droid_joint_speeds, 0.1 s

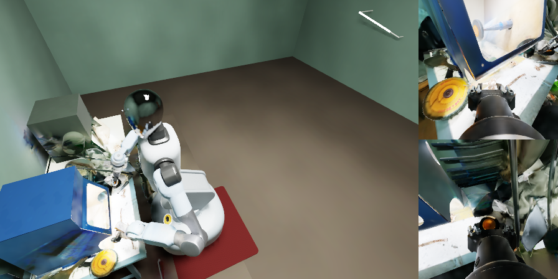R joints -50 31 -14 121 111 -19 73, 357 -268 60, 33 -9 -94, -28 -96 0, 71. L joints 70 -47 -1 -111 -29 31 2, 399 111 35, 57 -45 -69, -61 -79 0, 54. Camera 41 835 1366, -28 -68 -68, -93 38 0

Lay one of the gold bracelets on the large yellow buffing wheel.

[-0.05, -0.06, -0.17, 0.24, -0.26, -0.22, -0.12, 0.72, 0.18, 0.30, -0.24, -0.12, -0.20, -0.10, 0.13, 0.88]
